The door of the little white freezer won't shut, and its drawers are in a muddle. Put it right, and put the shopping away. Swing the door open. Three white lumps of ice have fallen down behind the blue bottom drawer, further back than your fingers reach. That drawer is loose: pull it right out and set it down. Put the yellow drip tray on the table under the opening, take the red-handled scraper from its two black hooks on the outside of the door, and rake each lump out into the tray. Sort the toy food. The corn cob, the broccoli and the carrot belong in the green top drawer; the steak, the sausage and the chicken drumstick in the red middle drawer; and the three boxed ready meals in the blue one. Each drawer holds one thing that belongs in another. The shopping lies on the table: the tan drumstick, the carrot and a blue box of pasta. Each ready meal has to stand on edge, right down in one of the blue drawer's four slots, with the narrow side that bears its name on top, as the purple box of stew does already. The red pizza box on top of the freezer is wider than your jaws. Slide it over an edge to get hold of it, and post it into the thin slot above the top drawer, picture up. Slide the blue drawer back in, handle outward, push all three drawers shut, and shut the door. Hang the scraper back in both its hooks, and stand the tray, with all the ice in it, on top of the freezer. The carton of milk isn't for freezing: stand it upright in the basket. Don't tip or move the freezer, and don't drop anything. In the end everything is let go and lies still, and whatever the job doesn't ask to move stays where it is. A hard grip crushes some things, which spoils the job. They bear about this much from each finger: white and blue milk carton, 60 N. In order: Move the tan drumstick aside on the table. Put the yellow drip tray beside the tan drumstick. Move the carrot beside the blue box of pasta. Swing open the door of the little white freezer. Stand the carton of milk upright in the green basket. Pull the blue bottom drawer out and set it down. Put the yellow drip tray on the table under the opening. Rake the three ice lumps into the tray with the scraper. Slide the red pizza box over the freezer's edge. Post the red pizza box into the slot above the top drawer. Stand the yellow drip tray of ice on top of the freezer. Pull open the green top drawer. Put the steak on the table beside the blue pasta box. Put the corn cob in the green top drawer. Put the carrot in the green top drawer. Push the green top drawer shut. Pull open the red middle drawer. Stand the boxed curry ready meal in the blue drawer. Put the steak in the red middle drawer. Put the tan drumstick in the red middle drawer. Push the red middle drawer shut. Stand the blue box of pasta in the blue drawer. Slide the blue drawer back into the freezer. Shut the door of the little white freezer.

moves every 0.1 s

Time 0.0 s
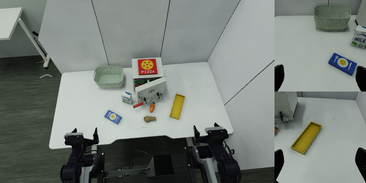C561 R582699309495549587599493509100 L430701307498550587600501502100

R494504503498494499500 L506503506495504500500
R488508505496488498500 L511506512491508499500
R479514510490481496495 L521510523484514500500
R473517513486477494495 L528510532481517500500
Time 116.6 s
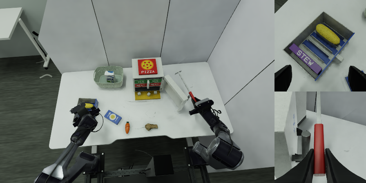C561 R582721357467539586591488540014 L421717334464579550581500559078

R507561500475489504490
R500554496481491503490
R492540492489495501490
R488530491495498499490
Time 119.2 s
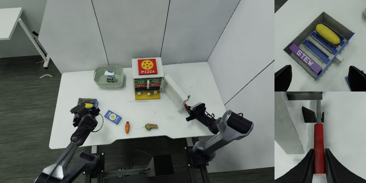C561 R579746353458555572586500551014 L421717334464579550581500559078

hold
R499500498
R499500498500500501515
R499500499500500501515
R499500499500500501512
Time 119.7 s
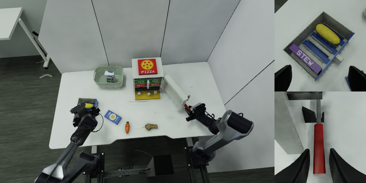C561 R579746353457554572586501550027 L421717334464579550581500559078

hold
hold
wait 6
R506491488 L505499505501507501500
R513483476 L510499510502514501500
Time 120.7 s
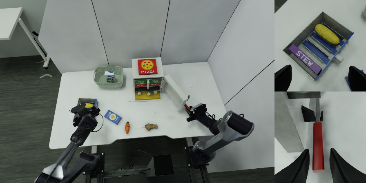C561 R581744351458554573587501549028 L421717334465579551583500556078

R527479483500501495500 L518498516503523503500
R537480494499502490500 L524498520504530504500
R547484522500505484495 L527498521505533506492
R554487543501508481495 L528498521507534507492
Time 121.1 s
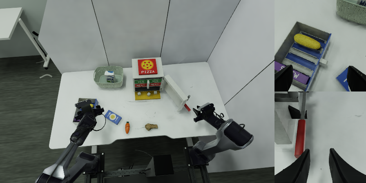C561 R592738352465557574588492547025 L428716342479575563596503528073

R552485559502511480494 L528497522508534509492
R547481566503512482500 L528497522509533510500
R537475570504514485494 L529497522510532512494
R529471571505514487500 L529498522511531513495
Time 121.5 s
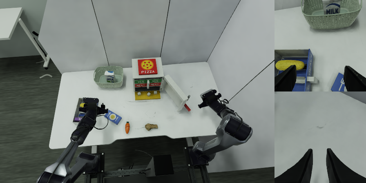C561 R605733374486559579588472537018 L437714350496567574599515492065

R516466571505514491494 L529498522512531513494
R506463571505514493500 L530497522513530514500
R492461568505514497495 L530496522515529515494
R481461565505514500500 L529495522516527515495
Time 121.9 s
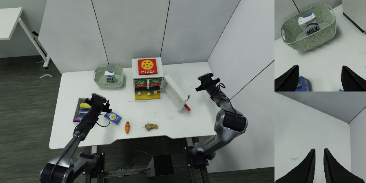C561 R605722398501554584590463523010 L446713358512557581587534464057

R466463557503512504500 L528496522517526517493
R455466550501510507500 L528496523518525518495
R442470539499507511500 L528495523521524519494
R435474532498506512500 L528492524522522517495
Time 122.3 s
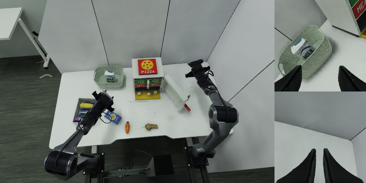C561 R589712414505554584594468515010 L454713366525546585563559449049

R428476522496504514491 L529490524524520517493
R425477516495502514491 L529488524525519517495
R423480507494500514500 L529487525527516518495
R421483501493498514500 L530486524528515517500
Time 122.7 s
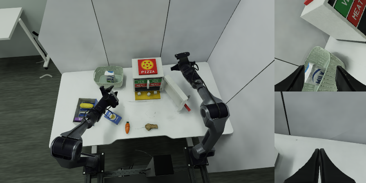C561 R564706419498559581598483514000 L462713374535531588537582456042

R423486493492496513500 L530486523529513517500
R424487489491495513500 L529486523529512517500
R437488487492496511500 L528486522529509517500
R448490487493496508500 L527486520530508517500
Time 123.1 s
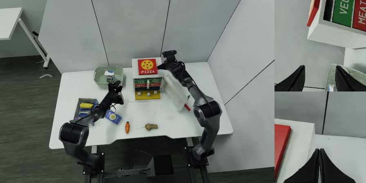C561 R541703416487565575598497520000 L471711383543514589512597479041

R470492491496498505500 L522487516525505513500
R485494495498499503500 L517488512521503510500
R494494497 L510490506513501504500
R496494498 L506492502507501501500
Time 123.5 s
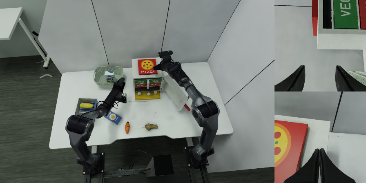C561 R536703414484567573598500521000 L475710387545503589498600497041

R497493499 L503493500504501499500
R497493499 L503493499
R498494499 L502494499
R499496499 L502494499
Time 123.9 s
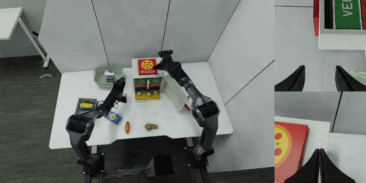C561 R536702414484567573598501521000 L476709387546502589499600499041

R499497499 L502495499
R499497499 L502497499
R499497499 L502498499
R499497499 L501499499
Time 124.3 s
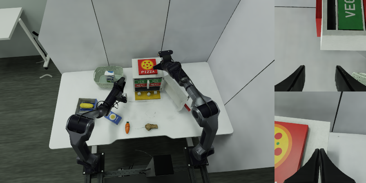C561 R536702414484567572598501521000 L476708387546500589499600500041

R499497500
R499498500
hold
hold
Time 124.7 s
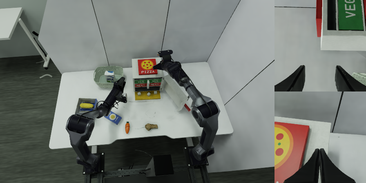C561 R536702414484567573598501521000 L476708387546500589499600501041

hold
R494510499
R487520499
R478519500
R471516501
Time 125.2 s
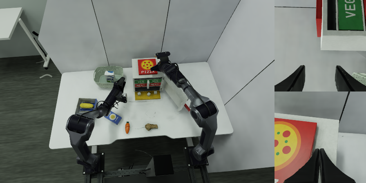C561 R531705413483566573598501522000 L476708387546500589499600501041

R468511501
R468507501
R479508501
R482508501
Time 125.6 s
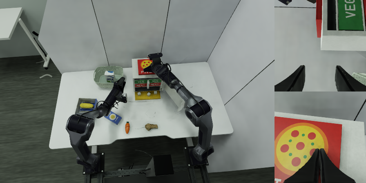C561 R521705413482565573597501522000 L476708387546500589499600500041

R484508502
R484508501
R488508501
R490508501
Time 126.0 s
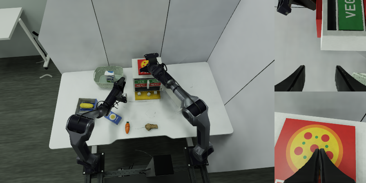C561 R515705412482566573598501522000 L476708387546500589499600500041

R492508501
R492508501
R492508501
R493508502
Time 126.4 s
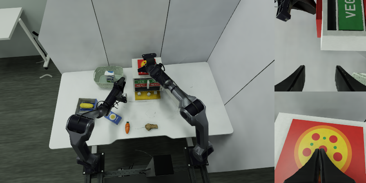C561 R512705412483566573598501522000 L476708387546500589499600500041

R493508502
R494507502
R496508501
R499508501
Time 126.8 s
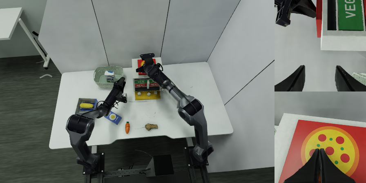C561 R510705412483566573598501522000 L476708387546500589499600500041

R501508501
R502508502
R501508502
R501508502
R501507501
R502507500
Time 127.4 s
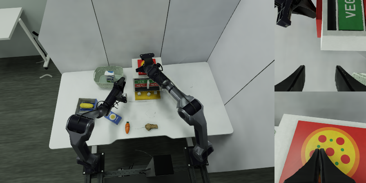C561 R510705413483565574598501522000 L476708387546500589499600500041

R502507500
R501506500
R501506500
R502506500
R501506500
R501505500
R501505499
R501505499
R500505499
R500505499
R500504499
R501504500
R501504500
R500504499
R500503499
R500503500
R501503500
R500503499
R500503499
R500503499
R501503500
R500503500
R500502499
R500502499
R500502500
R500502500
hold
R500502500
hold
R506489500
R512475500
R526476500
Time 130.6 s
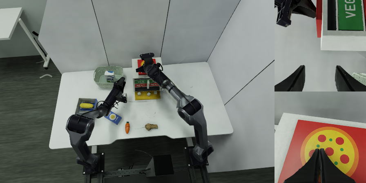C561 R511705412483567572597500523000 L476708387546500589499600500041

R540479501
R547479502503501501500
R548481504504501501500
R542482504504501502500
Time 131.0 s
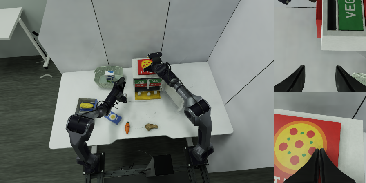C561 R523705412484569571597500522000 L476708387546500589499600500041

R536483504504501502500
R530484504504501501500
R524484503504501501500
R518488503504501501500
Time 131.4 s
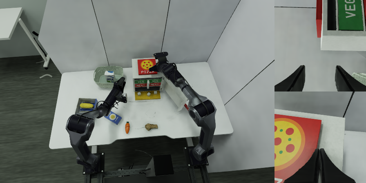C561 R530706413484569571597500522000 L476708387546500589499600500041

R512490503504501501500
R504483504506500502500
R504486504506500502500
R504488504505500502500
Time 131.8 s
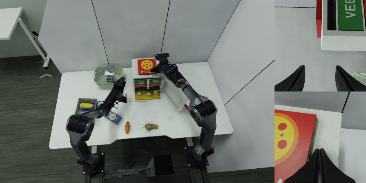C561 R532708413484569571597500522000 L476708387546500589499600500041

R504491504505500501500
R504492504504500501500
R504492503504501501500
R504492503
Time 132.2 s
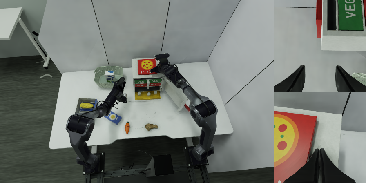C561 R532708413483567572597500523000 L476708387546500589499600500041

R504492502
R504492502
R504492501
R504492501
R504492501
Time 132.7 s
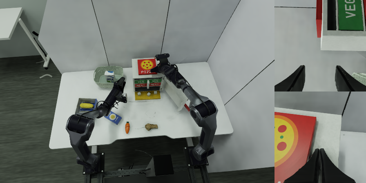C561 R532708413483567573597501522000 L476708387546500589499600500041

R504492501
R504493501
R503493501
R503493501
R503494501
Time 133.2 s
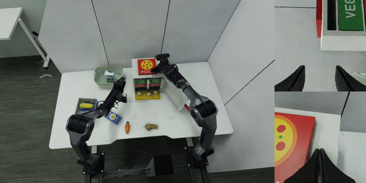C561 R532708413483567573598500522000 L476708387546500589499600500041

R502494501
R500494501
R499495501
R498495501
R498495501
R498495501
R498495501
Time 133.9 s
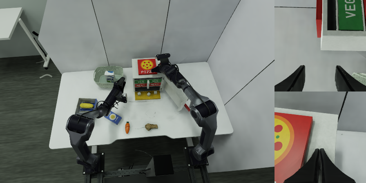C561 R533708413484567573598500522000 L476708387546500589499600500041

R498495501
R498496501
R498496501
R498496501
R498496501
R498496501
R498496501
R498497501
R498497501
R499497501
R499497501
R499498500
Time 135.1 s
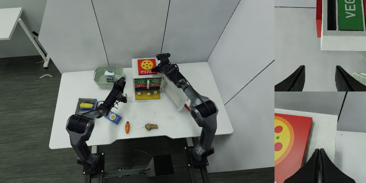C561 R533708413484567573598500521000 L476708387546500589499600500041

hold
hold
hold
hold
hold
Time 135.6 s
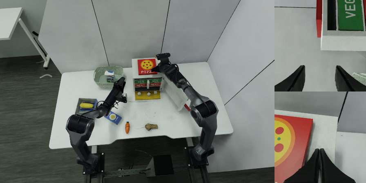C561 R533707414484566573598500522000 L476708387546500589499600500041

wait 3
R488501500
R477501499
R468501500
R465504499
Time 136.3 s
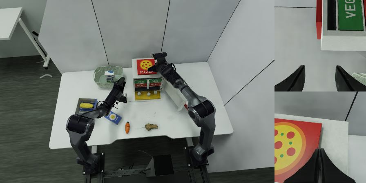C561 R528705414483565574598501522000 L476708387546500589499600500041

R477507499
R479508498497500499500
R481508499497501499500
R481508500497501498500
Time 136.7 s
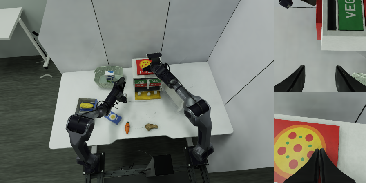C561 R519705413482565574598501522000 L476708387546500589499600500041

R485508499
R489508499
R490507499
R490507499
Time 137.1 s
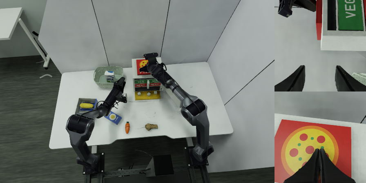C561 R515705413483565574598501522000 L476708387546500589499600500041

R490507499
R491507499
R491507499
R492507499
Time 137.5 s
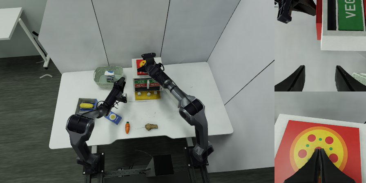C561 R511705413483565574598501522000 L476708387546500589499600500041

R495507499
R497507499
R499507500
R499507500
